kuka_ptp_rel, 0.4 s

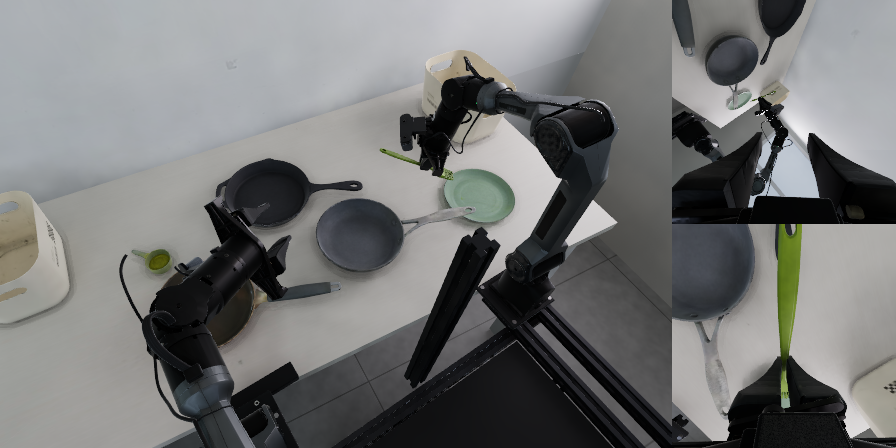R joints -4 94 -64 7 56 -63, 331 -303 136, 16 7 -99, 82 -57 9, 8. L joints 0 46 -42 -66 57 -56, 209 135 345, 54 -76 -35, 69 18 70, 54. Camera -170 255 873, 50 -31 -81, -52 -85 0

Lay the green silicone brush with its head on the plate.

R: PTP_REL {A1 -5.55, A2 3.35, A3 -0.47, A4 -6.38, A5 1.78, A6 7.00}
R: GRIP(0.0)
